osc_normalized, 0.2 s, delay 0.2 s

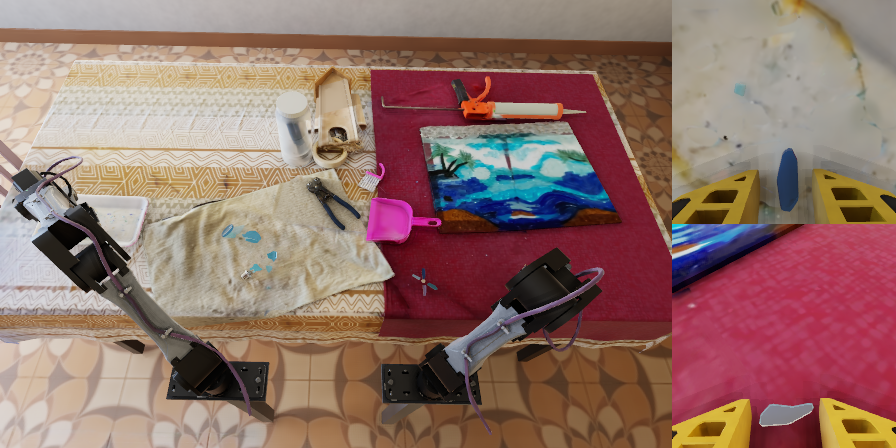R 258 -527 11, 69 -54 -48, -61 -79 0, 31. L 368 634 14, 25 17 -95, 57 -82 0, 23. Camera -148 -16 955, 50 0 -87, 1 -100 1

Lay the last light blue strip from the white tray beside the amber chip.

[0.011, -0.014, 0.093, -0.046, -0.032, 0.000, 0.31, 0.002, 0.005, 0.000, -0.006, -0.002, 0.002, 1.00]
